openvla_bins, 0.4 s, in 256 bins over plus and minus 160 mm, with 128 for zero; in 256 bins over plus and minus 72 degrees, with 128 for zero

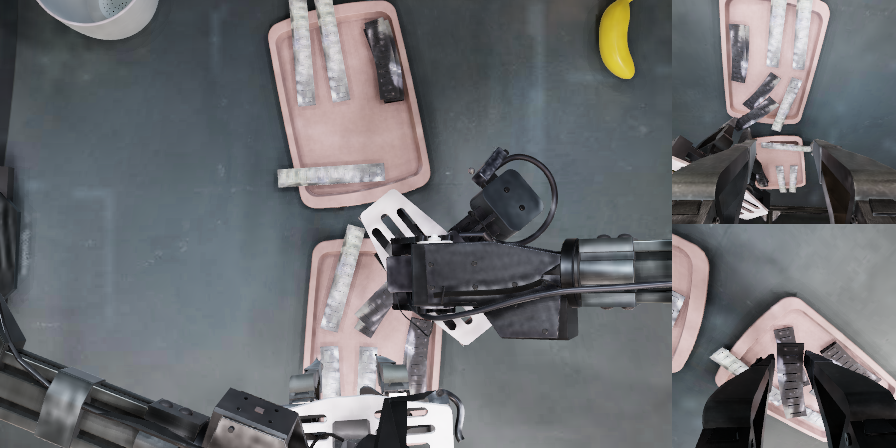R 83 49 780, 6 5 100, 62 78 -8, 21. L 12 129 668, 0 -22 97, -100 9 2, 46. Camera 854, -3 -5 -100

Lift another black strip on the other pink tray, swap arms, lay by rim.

106 78 73 126 125 61 58 140 105 132 128 128 128 189
